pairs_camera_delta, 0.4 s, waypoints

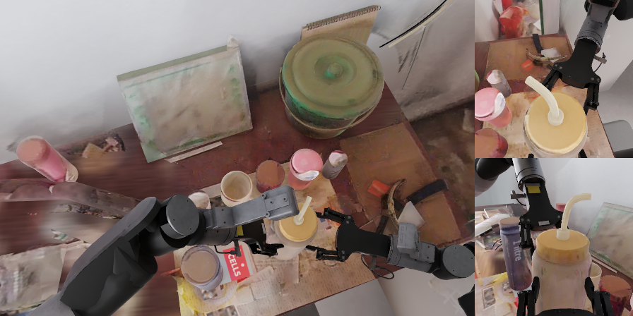R 157 148 741, -97 -19 17, 24 -90 37, 60. L 69 142 732, 65 17 74, 19 91 -37, 60. Camera 933, 0 -38 -93

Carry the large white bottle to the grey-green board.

R: position x=-81 y=-103 z=-99 rotation rx=+1.7 ry=-13.2 rz=-8.1 grip=-4 | L: position x=-75 y=-84 z=-103 rotation rx=+6.7 ry=+17.0 rz=-19.0 grip=-4
